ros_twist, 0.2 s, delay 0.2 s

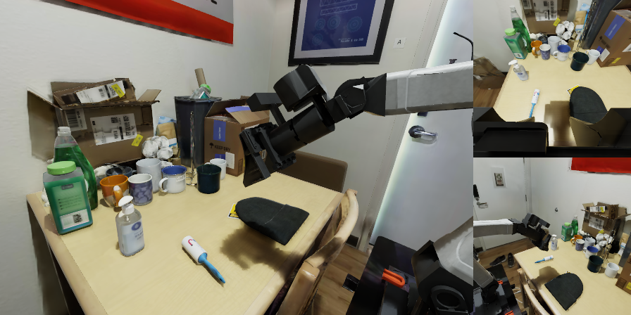R 350 44 230, 78 2 -63, 4 -100 1, 74. Camera 107 409 425, 61 -72 -33, -75 -66 5

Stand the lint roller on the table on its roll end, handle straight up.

twist: {linear: {x: 0.021, y: 0.061, z: -0.097}, angular: {x: -0.02, y: -0.03, z: -0.01}}
gripper: {position: 0.069}
